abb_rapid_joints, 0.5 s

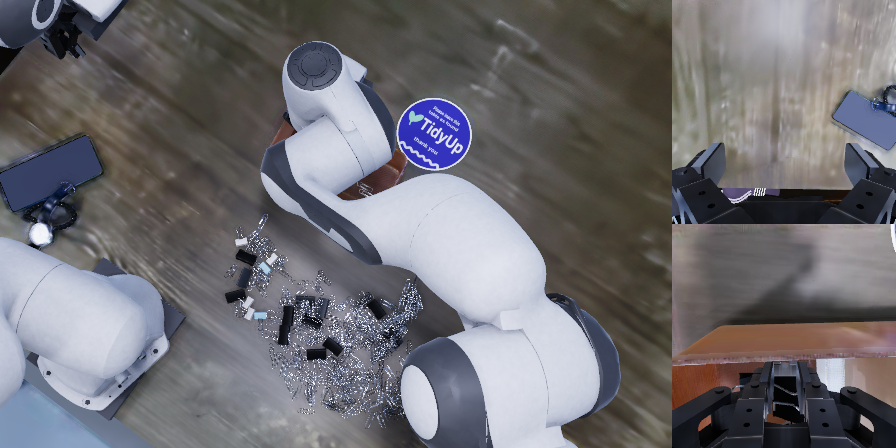R joints 24 44 30 -98 -30 132 18, 422 203 51, 0 -2 -100, 8 -100 2, 17. L joints 10 -34 16 -145 11 111 63, 325 488 327, -2 2 -100, -100 -1 2, 85. Camera 156 -9 1252, 14 10 -99, 57 -82 0
T_ROB_R: MoveAbsJ [24.1,44.0,30.4,-97.7,-29.6,132.5,18.4], vmax, fine, tool0;
T_ROB_R: g_MoveTo 16.9;
T_ROB_L: MoveAbsJ [10.3,-34.3,15.7,-145.4,10.8,111.4,63.3], vmax, fine, tool0;
T_ROB_L: g_MoveTo 85.0;

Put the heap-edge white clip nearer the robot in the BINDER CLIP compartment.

T_ROB_R: MoveAbsJ [23.8,43.9,30.5,-97.9,-29.3,133.6,17.0], vmax, fine, tool0;
T_ROB_R: g_MoveTo 0.0;
